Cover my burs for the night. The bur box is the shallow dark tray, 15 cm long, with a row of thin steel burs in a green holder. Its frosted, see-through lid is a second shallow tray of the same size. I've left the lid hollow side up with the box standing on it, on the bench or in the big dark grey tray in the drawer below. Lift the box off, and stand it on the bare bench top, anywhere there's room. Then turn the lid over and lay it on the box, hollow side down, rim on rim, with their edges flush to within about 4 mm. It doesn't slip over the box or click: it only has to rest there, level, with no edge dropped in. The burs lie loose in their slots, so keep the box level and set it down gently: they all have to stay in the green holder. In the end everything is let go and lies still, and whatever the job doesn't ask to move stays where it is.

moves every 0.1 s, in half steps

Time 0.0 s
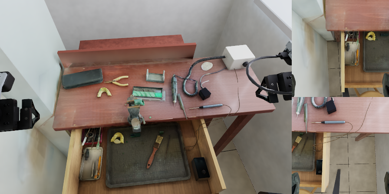C554 R590605329491589544599502514098 L416606307493588547599503510098

R479516514502488502500
R460534529506476504500
R449540534506470506500
R441542532506466506500
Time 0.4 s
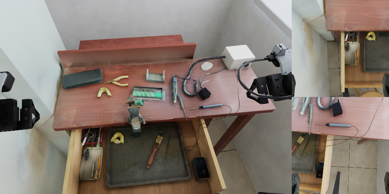C554 R585610334486588545597503524098 L416606307493588547599503510098

R435540537507464509500
R429546539505464508500
R444536528502472506500
R444536528504472506500
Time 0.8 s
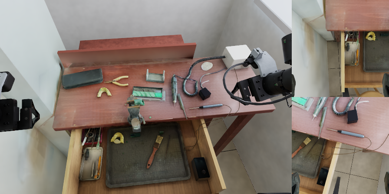C554 R577617339478587544593505537098 L416606307493588547599503510098

R439536535505470508500
R431544539505466508500
R444538526501472508500
R444536524504470506495
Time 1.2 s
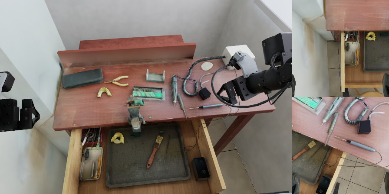C554 R569624346469585543586506550097 L416606307493588547599503510098

R437534531507468509495
R429544537505464508500
R442538524502470506500
R442538524502470506500
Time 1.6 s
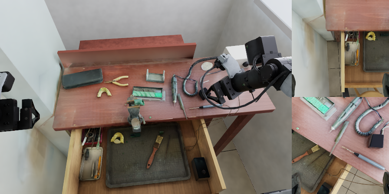C554 R560630353461583540578506562095 L416606307493588547599503510098

R437534531505468508500
R429542537507464509500
R442534526505470508500
R440528526505470508500
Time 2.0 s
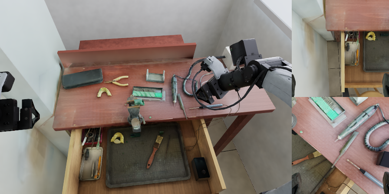C554 R552638358454581536568507573095 L416606307493588547599503510098

R435528531507468509500
R425536540507464511500
R439516535509470509500
R437504539513470511500
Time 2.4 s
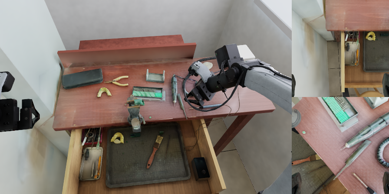C554 R544647362448581528558509581095 L416606307493588547599503510098

R432500547517468513500
R422512554517464513500
R437512537511470511500
R437512537513468511494
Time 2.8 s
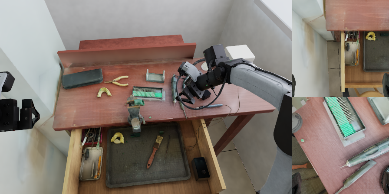C554 R536653368443579523547508588095 L416606307493588547599503510098

R432508545515466513494
R424516550517464513500
R435514535513470511500
R437516533513468511500
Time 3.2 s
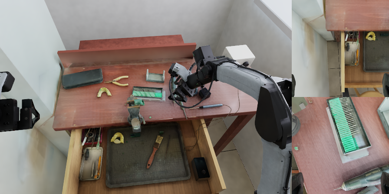C554 R527660375437576517533507594090 L416606307493588547599503510098

R437510539513468513500
R437514539513468513500
R444520528509470511500
R455508517507476511500
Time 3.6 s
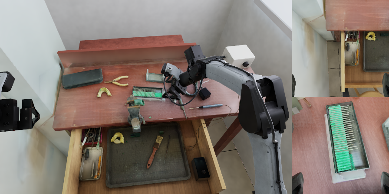C554 R520666381434574511521504598090 L416606307493588547599503510098

R461502513509480511500
R467498514507484511500
R467500512507486509500
R471504510505486508500
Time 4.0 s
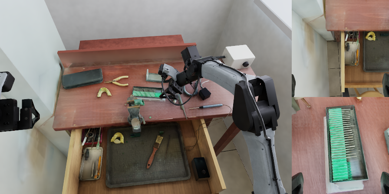C554 R517668383432573509515502599090 L416606307493588547599503510098

R471502508503488508500
R473500508503488508500
R473500508503488508500
R471500508505488508500
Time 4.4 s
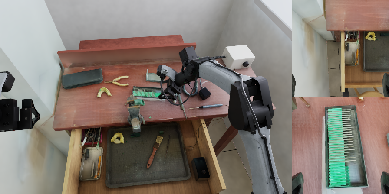C554 R516670384431572507512502599090 L416606307493588547599503510098

R476498504504490506500
R480494500504492506500
R482488501504494506500
R482486503504494506500
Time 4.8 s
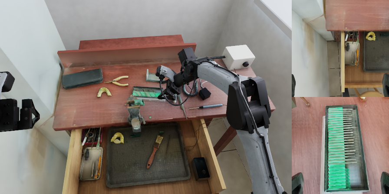C554 R515671384431572506510502599090 L416606307493588547599503510098

R482486503504494506500
R482486503504494506500
R486492499502496506500
R492498497
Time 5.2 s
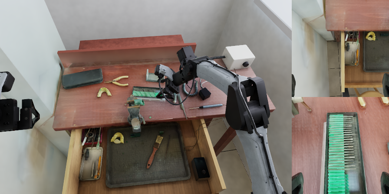C554 R513669384429570506508500600090 L416606307493588547599503510098

hold
hold
hold
hold
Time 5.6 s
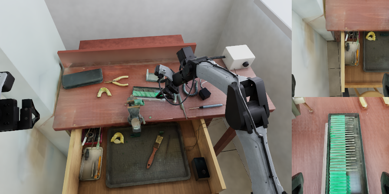C554 R513670384429570505508501600089 L416606307493588547599503510098

hold
hold
hold
hold
R498512502
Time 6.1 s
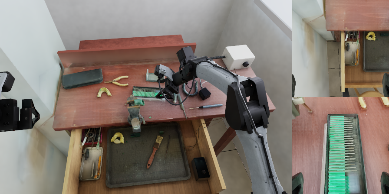C554 R513669384428569505508500600089 L416606307493588547599503510098

R496524506500498500500
R494536504
R494538504
R494524506
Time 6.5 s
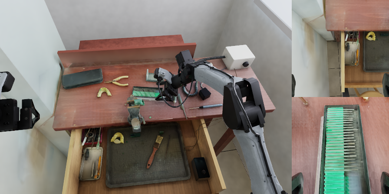C554 R512676385429570504508502600089 L416606307493588547599503510098

R494514506
R494508504
R494506504
R494502504502498500494
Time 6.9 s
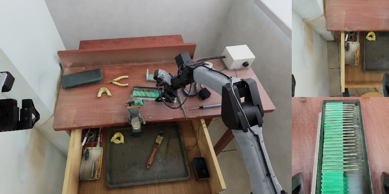C554 R512678385429570504508502600088 L416606307493588547599503510098

R496500504502498500494
R496498504502498500491
R496494502502498500493
R496494502502498500490
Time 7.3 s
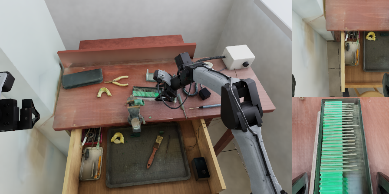C554 R512679386429570504507502600079 L416606307493588547599503510098

R496494502502498500493
R496494502502498500491
R498496500500498500494
R498498498500498500492
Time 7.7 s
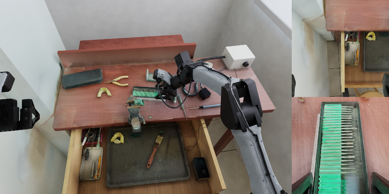C554 R511678386428570504507500600067 L416606307493588547599503510098

R500502498500500500494
R500502498500500500492
R500500498498500500494
R500502498498500500492
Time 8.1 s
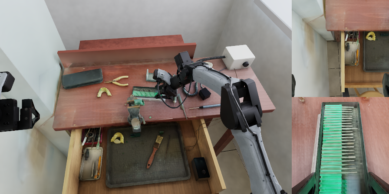C554 R511678386428570504506500600059 L416606307493588547599503510098

R500502498500500500492
R500502498500500500490
hold
hold
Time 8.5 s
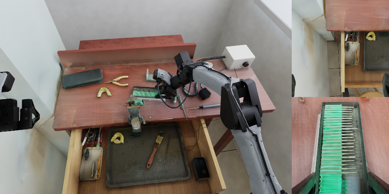C554 R511678386428570504506500600059 L416606307493588547599503510098

hold
R500498498
R500494498
R502484496
R503476492
R505466490
R505456486
R505456488
R503456492
R502458496
